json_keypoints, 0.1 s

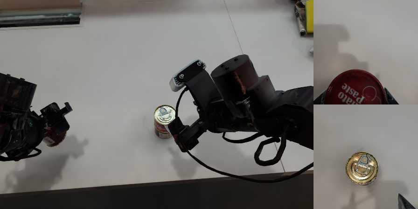R 253 -66 129, 47 50 -73, 66 -74 -8, 87. L 255 223 90, 49 -7 -87, 39 -88 29, 52. Camera -42 9 609, 56 -3 -83, -6 -100 0
{"right": {"points": [197.1, -125.4, 217.0, 217.7, -25.6, 133.8, 288.8, -105.7, 124.8]}, "left": {"points": [195.9, 231.4, 193.7, 269.0, 191.8, 100.0, 241.1, 254.7, 79.2]}}

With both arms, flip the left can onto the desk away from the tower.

{"right": {"points": [187.5, -128.0, 214.9, 207.5, -37.3, 121.7, 279.5, -117.5, 121.4]}, "left": {"points": [176.5, 228.9, 177.2, 252.4, 207.8, 81.8, 231.9, 263.4, 72.1]}}
